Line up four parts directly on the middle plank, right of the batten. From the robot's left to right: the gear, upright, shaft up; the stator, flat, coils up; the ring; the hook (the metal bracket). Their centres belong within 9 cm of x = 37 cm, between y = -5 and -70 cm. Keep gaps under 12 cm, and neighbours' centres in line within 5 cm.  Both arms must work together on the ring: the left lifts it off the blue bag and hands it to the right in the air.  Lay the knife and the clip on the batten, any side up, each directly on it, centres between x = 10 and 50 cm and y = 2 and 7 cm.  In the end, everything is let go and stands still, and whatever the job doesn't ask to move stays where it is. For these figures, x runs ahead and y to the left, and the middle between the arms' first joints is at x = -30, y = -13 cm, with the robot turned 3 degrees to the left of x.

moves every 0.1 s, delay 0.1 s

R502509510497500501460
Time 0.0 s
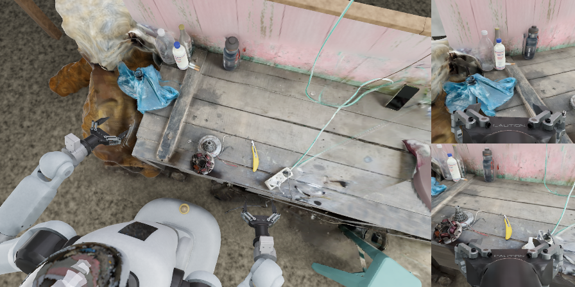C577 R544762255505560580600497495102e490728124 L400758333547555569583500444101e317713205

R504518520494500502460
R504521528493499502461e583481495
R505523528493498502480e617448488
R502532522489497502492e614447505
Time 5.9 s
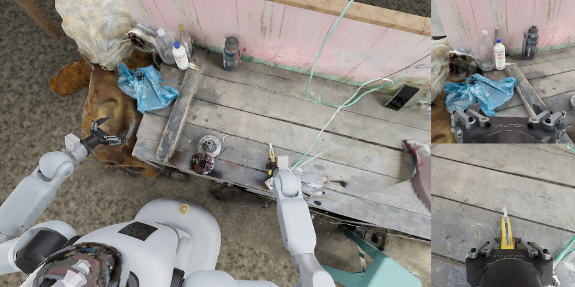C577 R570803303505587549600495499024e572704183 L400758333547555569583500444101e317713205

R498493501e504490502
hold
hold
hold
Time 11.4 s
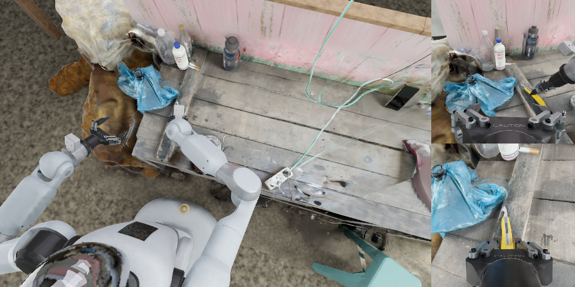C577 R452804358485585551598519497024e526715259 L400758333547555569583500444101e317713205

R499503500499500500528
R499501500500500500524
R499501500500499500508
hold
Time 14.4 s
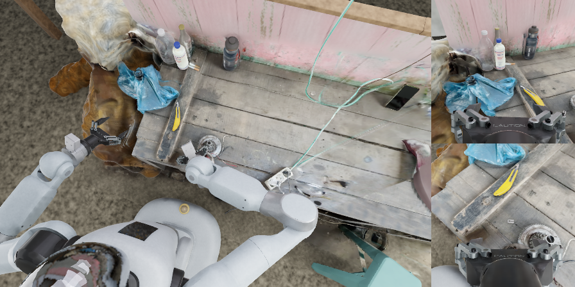C577 R473789308481589541589498545101e562691238 L400758333547555569583500444101e317713205

R514502483499494497500
R511502486499495498500
R513502485500493497500e505476497
R515503484500494497500e504472500
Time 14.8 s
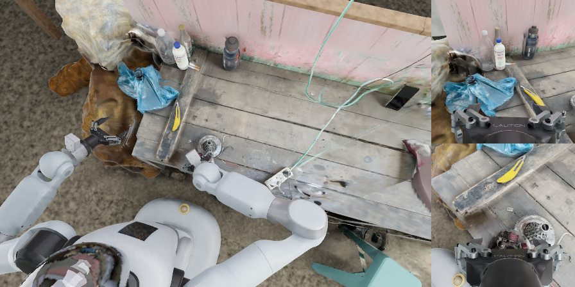C577 R479790300482590538584494555101e566684234 L400758333547555569583500444101e317713205

R509500491501496498500
R507501492500497499500
R506501491500497499500e500483502
R507500492500497499500e498479505
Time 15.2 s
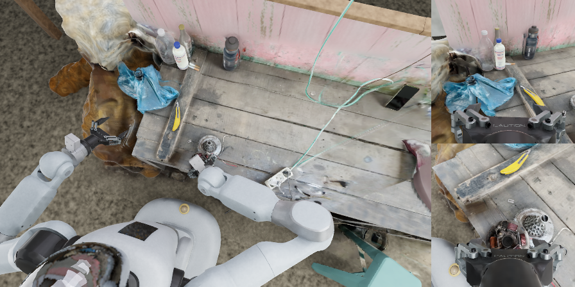C577 R484791296482591538580491560101e567676233 L400758333547555569583500444101e317713205

R505500494500497499500
R505500495500498499500
R503500495e497487505
R503500495500498499500e496484507
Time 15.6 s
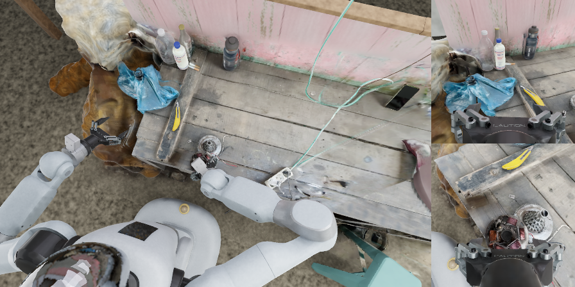C577 R485792294482591537578490562101e567672234 L400758333547555569583500444101e317713205

R503499496
R502500496
R501499498
Re498493503
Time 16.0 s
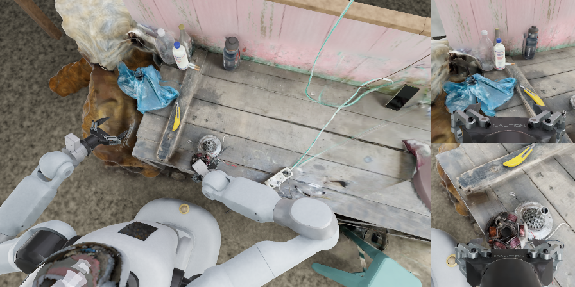C577 R487792292482591536576489564101e566668235 L400758333547555569583500444101e317713205

Re497493504
hold
R499500499
R498499499
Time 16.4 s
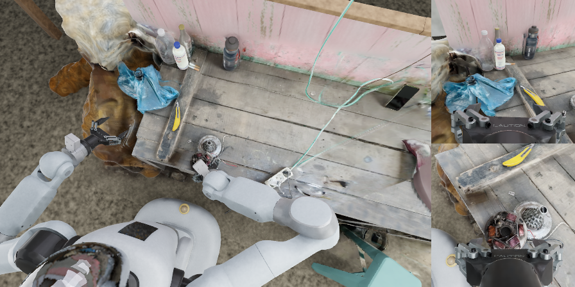C577 R487792292482591537576489564101e566667236 L400758333547555569583500444101e317713205

hold
hold
hold
hold
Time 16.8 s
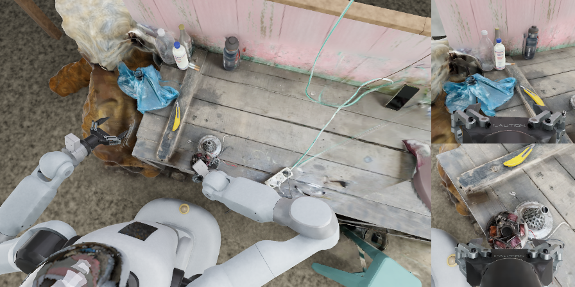C577 R487792292482591536576490564101e565667237 L400758333547555569583500444101e317713205

R497512505500497500500
R493524509500495499500
R496531510499497499500
R496530510
R499525509
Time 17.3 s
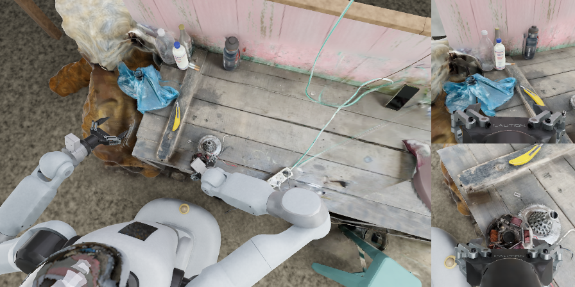C577 R484800295480591535573490567101e562671242 L400758333547555569583500444101e317713205

R499520507
R500510505500500500460
R501503503501500500460
R500501501501500500460
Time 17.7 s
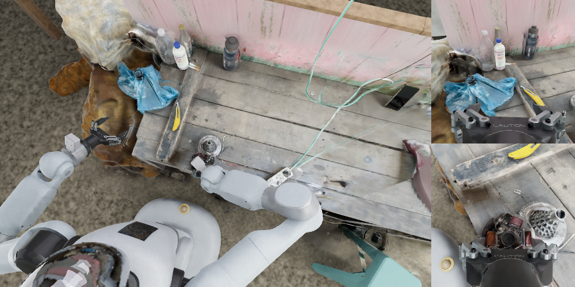C577 R483806298481592535573490567088e559675245 L400758333547555569583500444101e317713205

R499501499500500500460
R499501499500500500460
R499501499500500500460
R499492498
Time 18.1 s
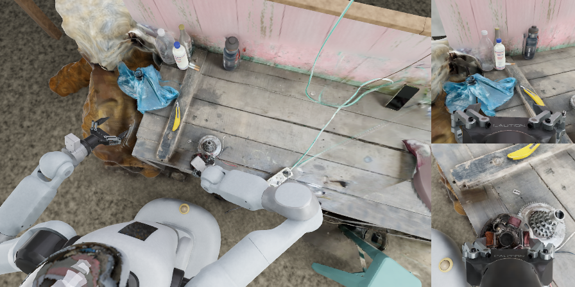C577 R483806298481591536573489567085e559675245 L400758333547555569583500444101e317713205

R498483496
R497475498
R497472502
R497481504
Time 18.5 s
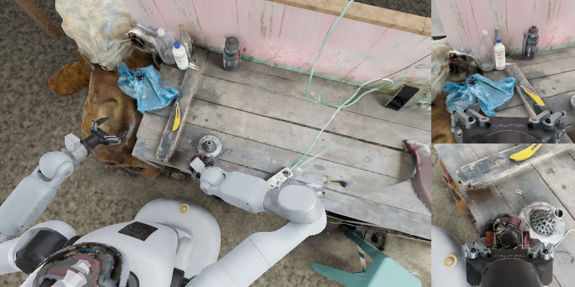C577 R483800295481592534573490567084e561672243 L400758333547555569583500444101e317713205

R498491505
R500496504
R500496504e498495502
R499496504e498495503
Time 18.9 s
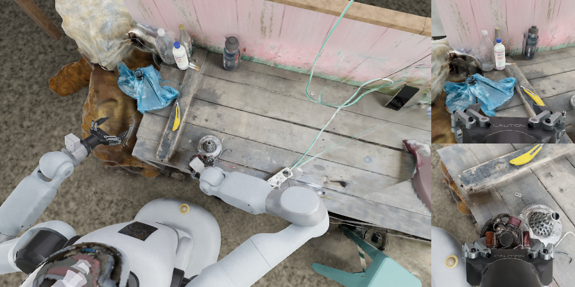C577 R483799295481592535573490567084e561670243 L400758333547555569583500444101e317713205

R499496504
R499497503
R499498503
R499498502
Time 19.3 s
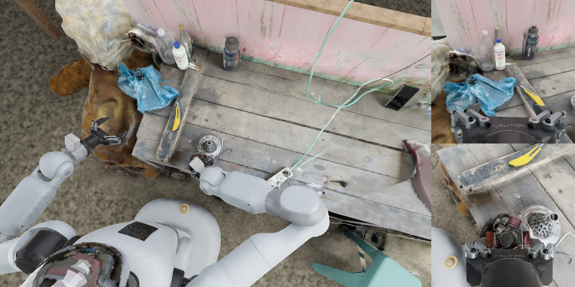C577 R483798296481592535573490567084e561669243 L400758333547555569583500444101e317713205

R499499501
hold
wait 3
R514500498
R528499496
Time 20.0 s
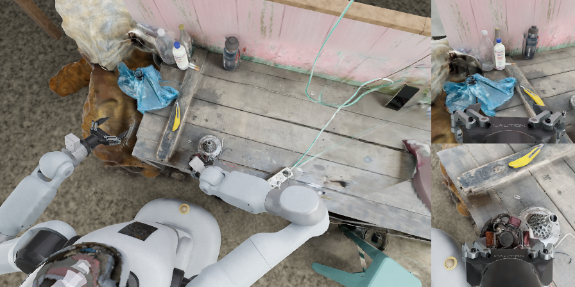C577 R483797296480591535573490568084e561669242 L400758333547555569583500444101e317713205

R539500496
R538500496
R539500500
R540501504499500499490
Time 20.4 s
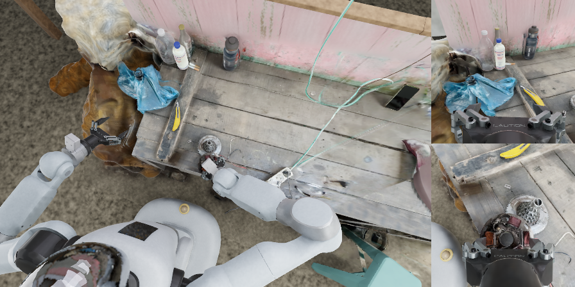C577 R496797294480591535573490568084e566665234 L400758333547555569583500444101e317713205

R538501512498499499490
R537500519498498500490
R534500526499497500490
R533501529499498499490
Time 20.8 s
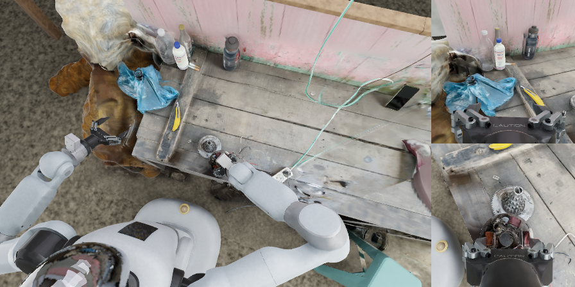C577 R509797298477592531570493571084e568662230 L400758333547555569583500444101e317713205

R529501530498498499490e496503508
R527501531498497500490e496506510
R525503535499498500490
R523504535499498499490
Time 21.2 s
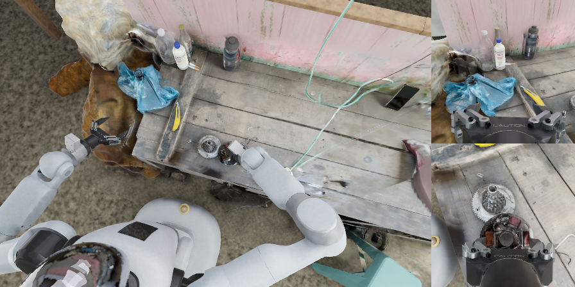C577 R519797310475593527566496575084e566662234 L400758333547555569583500444101e317713205

R520504535499498499490
R519504536499499500490
R519504537499499500490e489518517
R520505537499499499490e489521517
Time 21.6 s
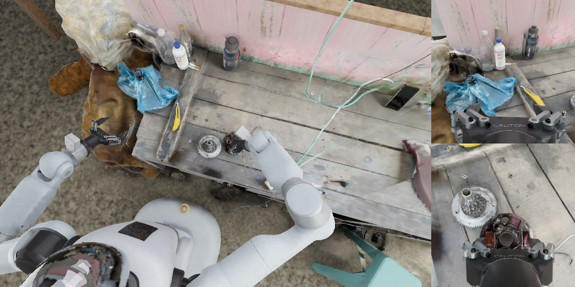C577 R525799323474593524563498578084e561665243 L400758333547555569583500444101e317713205

R519505537499499500490
R519504537
R520504534499500499490
R518504529499500499490
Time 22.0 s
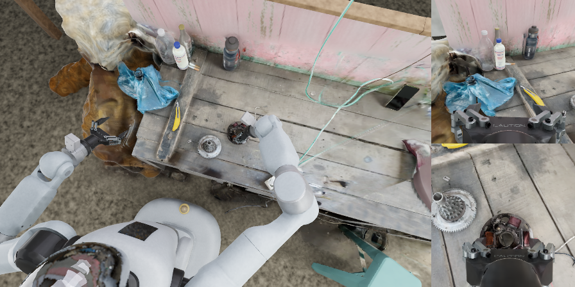C577 R530801336473594521560500580084e554673251 L400758333547555569583500444101e317713205

R514503524
R512507517500500500490
R510510511e491520505
R509510507e494518503
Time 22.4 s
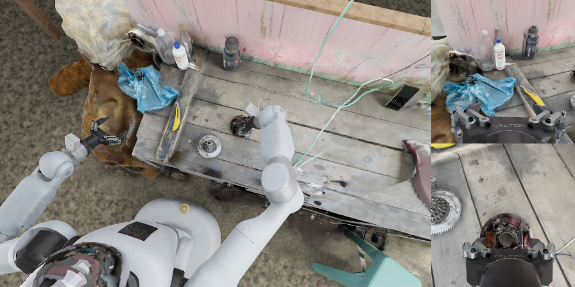C577 R533803345472594520559500581084e548680257 L400758333547555569583500444101e317713205

R506507506
R504505504
R503506502
R503506500
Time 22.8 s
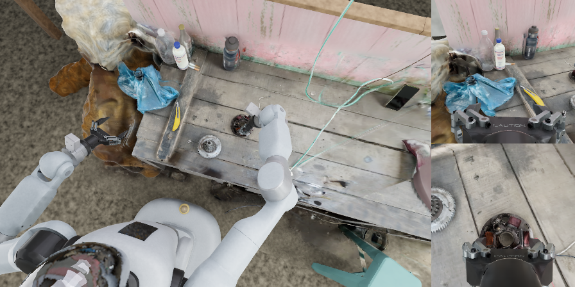C577 R535806346472594520559500581084e546685258 L400758333547555569583500444101e317713205

R502506500
R502505501
R503505501
R503503500500501500518
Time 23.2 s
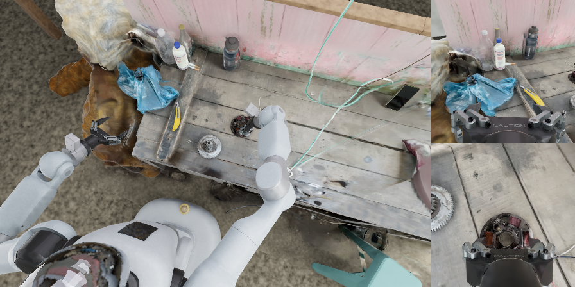C577 R535808347472594520559500581084e545686258 L400758333547555569583500444101e317713205

R503503499500501500518
R503503498499500500516
R503503497499500499506
R503504497
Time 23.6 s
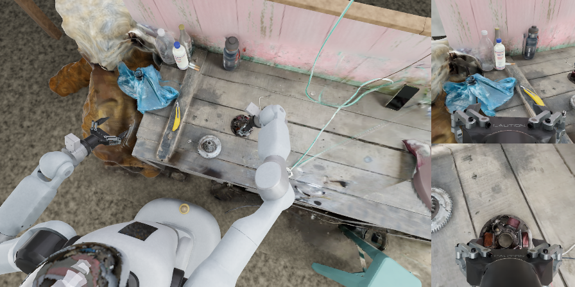C577 R535808348472594521559500581101e544687259 L400758333547555569583500444101e317713205

R502505495
R504503496
R503503497
R502502498
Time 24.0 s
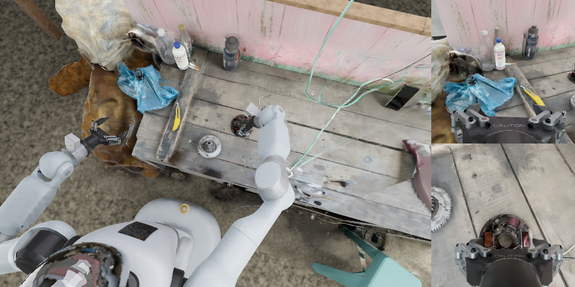C577 R535808347472594521559500581101e544686258 L400758333547555569583500444101e317713205

hold
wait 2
R502484498
R504468496
R496460494501503500460
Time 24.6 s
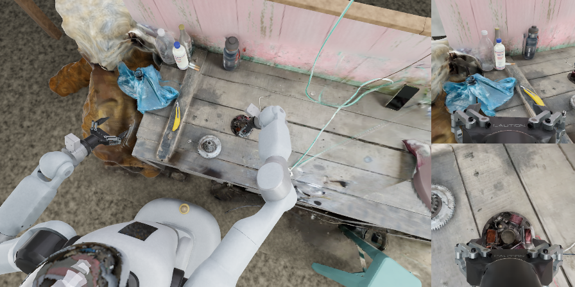C577 R536805345473594520559501580101e547684257 L400758333547555569583500444101e317713205

R484463489501505501460
R470473482500506502464
R467479483500506502483e519483479
R465481482500506502494e517488480
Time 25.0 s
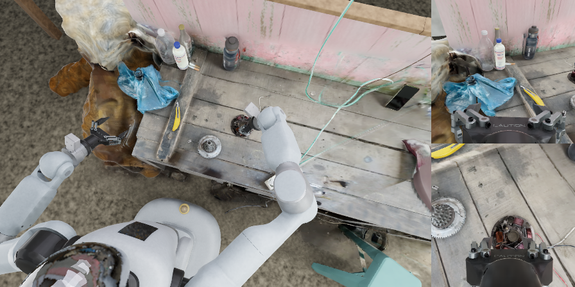C577 R532793341476594523567499574060e555671250 L400758333547555569583500444101e317713205

R467482483500507501500
R466482482500507501500
R466483482501507502500
R467486480501507502500
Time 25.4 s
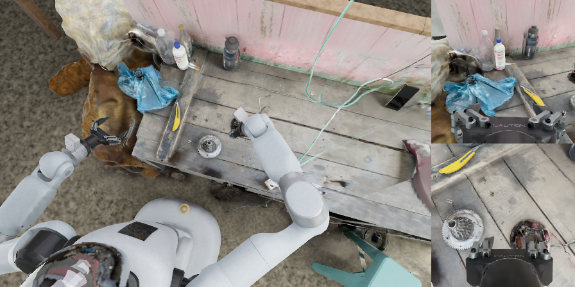C577 R521787333479594525576500565057e561667243 L400758333547555569583500444101e317713205

R467488480500507501500e503486494
R467490479500507501500e500484498
R470492479500507500500
R480496485500504500500
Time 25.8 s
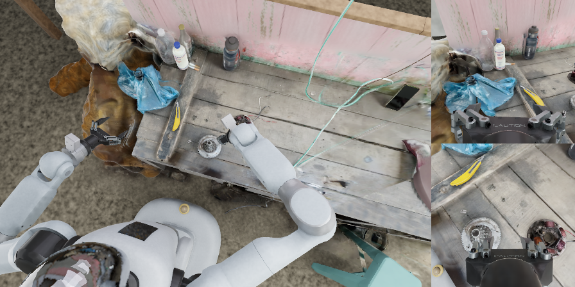C577 R509783326482594529584500555057e563663240 L400758333547555569583500444101e317713205

R481497488500503501500
R482497488500506501500e495487505
R480498485500504501500e492482508
R489497492
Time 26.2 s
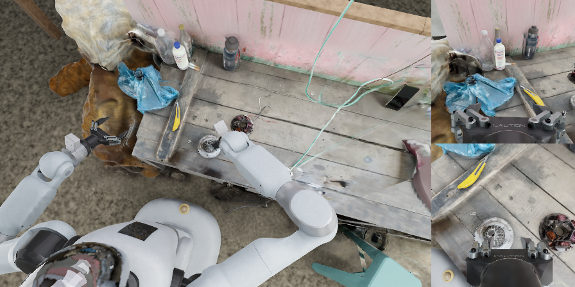C577 R501782319483594530588500548057e562661240 L400758333547555569583500444101e317713205

R491498493500502500500
R491498494500503500500e491486508
R488498494500502501500e489482510
R494497496500501499500
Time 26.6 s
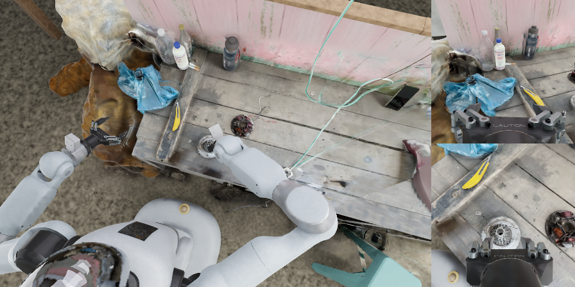C577 R498782317484594530589501545057e560657242 L400758333547555569583500444101e317713205

R495499496500502499500
R493499497
R493498497500501501500e491487506
R493498497e489485507
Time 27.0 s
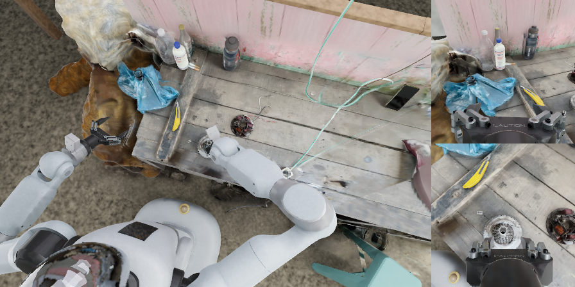C577 R496782315485594530591501542057e558654244 L400758333547555569583500444101e317713205

R496498498501501499500
R497499498
R497499498
R499498500
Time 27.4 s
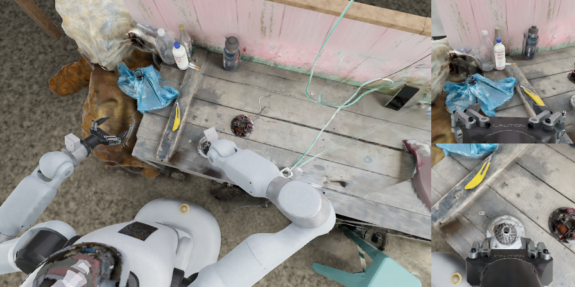C577 R495782314486594531591500541057e556651245 L400758333547555569583500444101e317713205

R499498501
R499499501
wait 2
R497510505
R495520509
R496526509
R497523509
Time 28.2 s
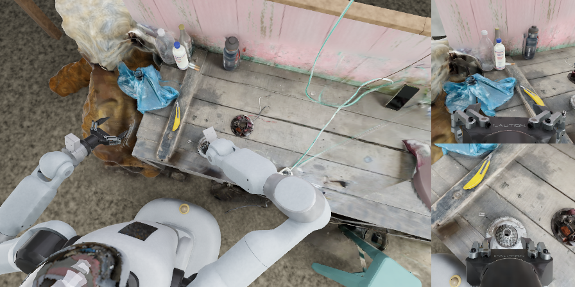C577 R494787316486594531591500541057e554654248 L400758333547555569583500444101e317713205

R498514506
R498511505
R497512506
R498509504e493502507
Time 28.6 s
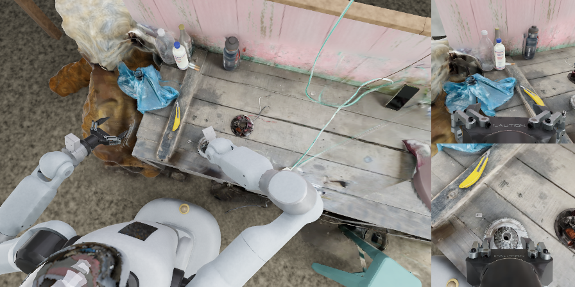C577 R493793319486594531591500541057e552658252 L400758333547555569583500444101e317713205

R499503502500500501460e495498504
R501500501500500500460
R501500501500500500460
R501500501500500500474
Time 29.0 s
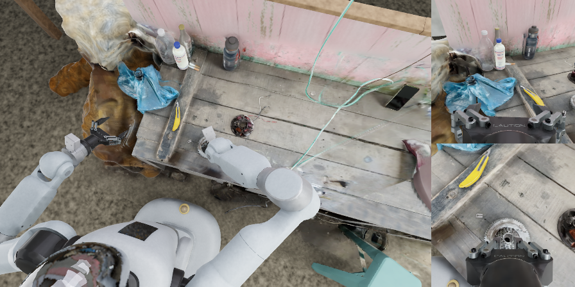C577 R493794319485594531591501541025e551659253 L400758333547555569583500444101e317713205

R501500501500500500477
R501500501500500500477
R501500501500500500477
R501488501
R501475501
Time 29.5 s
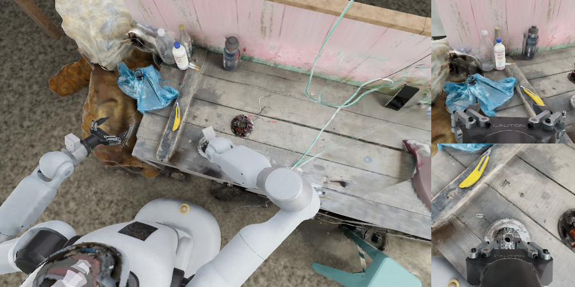C577 R493794319485594530591501541022e551658253 L400758333547555569583500444101e317713205

R498479502501500500481
R495487506502499501480
R495493505501499501480
R496493505
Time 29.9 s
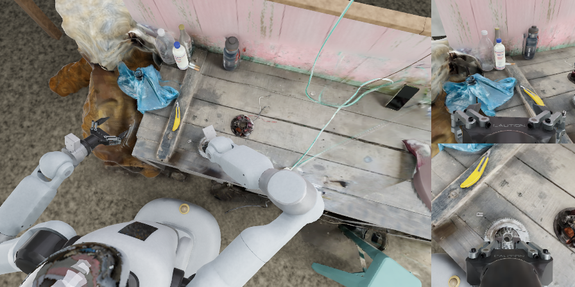C577 R494790317486595529591500542021e551655252 L400758333547555569583500444101e317713205

R497493507
R497493507
R497494506
R497496504
